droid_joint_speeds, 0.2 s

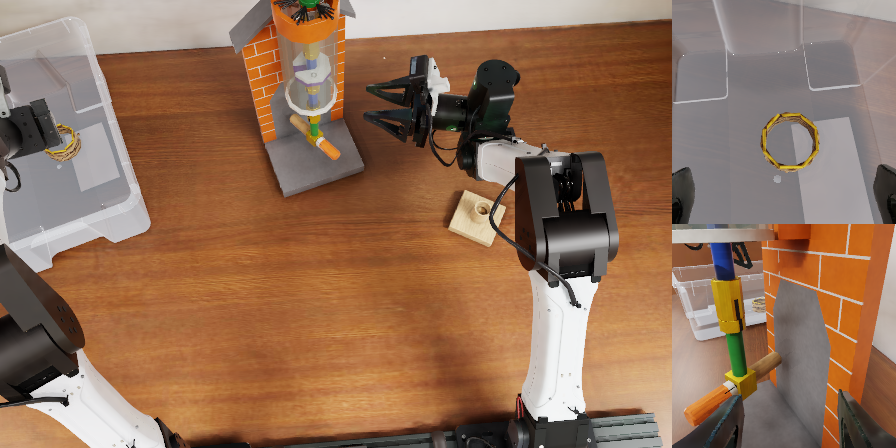R joints 1 137 84 50 -76 -4, 519 -70 142, 21 98 -1, 98 -21 0, 45. L joints 26 117 99 -28 10 9, 512 473 150, 66 14 -74, 23 -97 2, 86. Camera 23 29 893, 37 -3 -93, -8 -100 0

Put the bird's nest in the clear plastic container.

[0.00, 0.00, 0.00, 0.00, 0.00, 0.00, 0.54, 0.03, -0.22, 0.18, -0.29, 0.04, 0.01, 0.14]
